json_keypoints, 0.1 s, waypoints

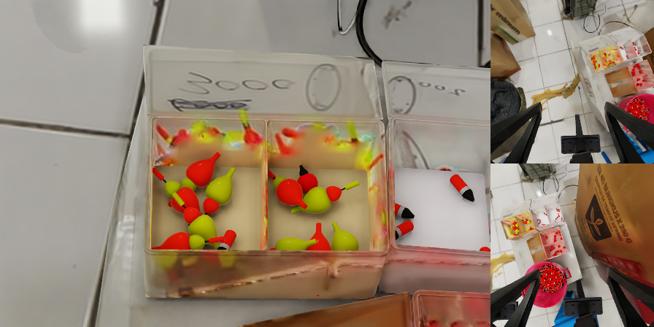R 279 -181 306, 45 -2 -89, -1 -100 1, 98. L 281 256 314, 48 -1 -88, -4 -100 -1, 89. Camera 0 -3 703, 57 13 -81, 30 -95 6
{"right": {"points": [224.2, -178.9, 412.9, 279.3, -122.0, 305.1, 277.9, -240.2, 306.8]}, "left": {"points": [223.0, 257.5, 419.6, 278.5, 202.0, 313.8, 283.0, 310.5, 314.9]}}

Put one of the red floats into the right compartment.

{"left": {"points": [240.9, 230.4, 395.8, 299.7, 180.1, 291.3, 301.5, 280.4, 292.1]}}
